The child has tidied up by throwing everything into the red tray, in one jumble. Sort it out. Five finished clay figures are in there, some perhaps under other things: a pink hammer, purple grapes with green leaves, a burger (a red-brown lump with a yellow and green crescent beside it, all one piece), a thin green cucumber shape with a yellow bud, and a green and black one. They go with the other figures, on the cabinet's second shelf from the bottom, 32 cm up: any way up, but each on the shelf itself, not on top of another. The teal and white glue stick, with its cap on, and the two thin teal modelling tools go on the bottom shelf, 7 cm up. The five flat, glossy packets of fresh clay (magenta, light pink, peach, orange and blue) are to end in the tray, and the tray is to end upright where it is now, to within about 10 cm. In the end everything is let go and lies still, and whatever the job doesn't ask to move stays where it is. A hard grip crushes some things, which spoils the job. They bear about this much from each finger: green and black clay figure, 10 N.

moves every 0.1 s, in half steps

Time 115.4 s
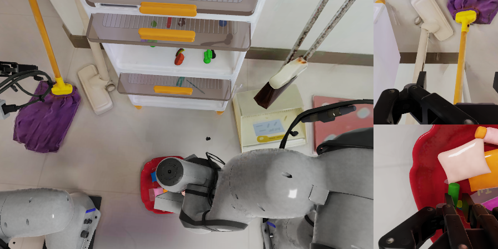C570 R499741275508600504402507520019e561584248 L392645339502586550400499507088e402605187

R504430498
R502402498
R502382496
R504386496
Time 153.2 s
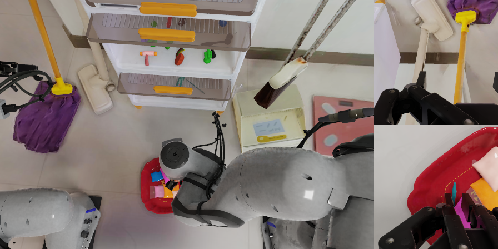C570 R495735280501600500446500416020e563583247 L392645339502586550400499507088e402605187

R504542496
R504536498
R502526498
R502518500
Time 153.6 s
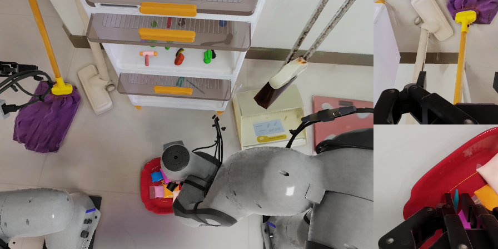C570 R496741280501600500446500416020e559585249 L392645339502586550400499507088e402605187

R500512500
R500508500
R500504500
hold
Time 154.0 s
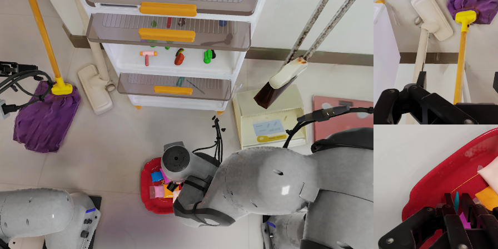C570 R496742280501600500446500416020e558586249 L392645339502586550400499507088e402605187

hold
hold
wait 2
R500502502500500500480
R502502500500500500480
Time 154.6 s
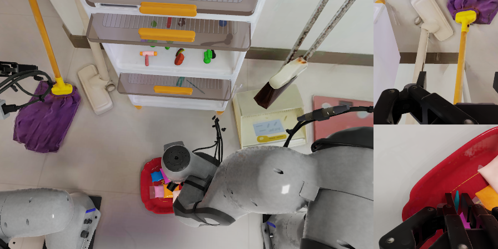C570 R496742280500600500446500416013e558586249 L392645339502586550400499507088e402605187

R502502500500500500482
R502502498500500500492
hold
hold
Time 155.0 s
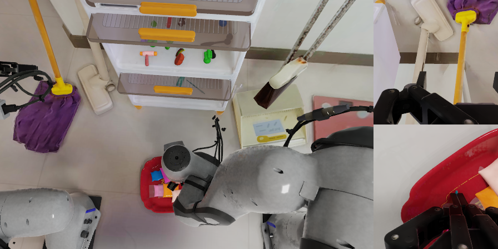C570 R496742280500600500446500416005e558586249 L392645339502586550400499507088e402605187

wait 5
R512492503
R525484508
R535474516
R545466519
R541446517
R533428514
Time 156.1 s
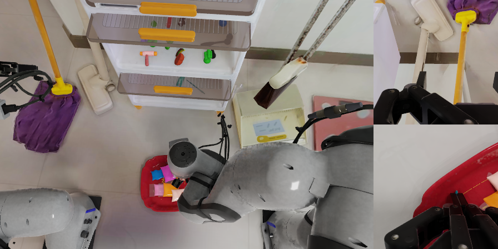C570 R500740282500600500445500417005e562584249 L392645339502586550400499507088e402605187

R524400507
R518376503
R516380501
R518390501
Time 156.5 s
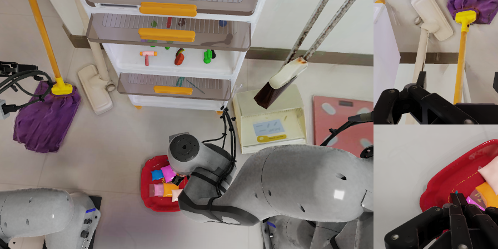C570 R500728283499600499445499416005e572580245 L392645339502586550400499507088e402605187

R520424501
R520452503
R520474503
R518484503
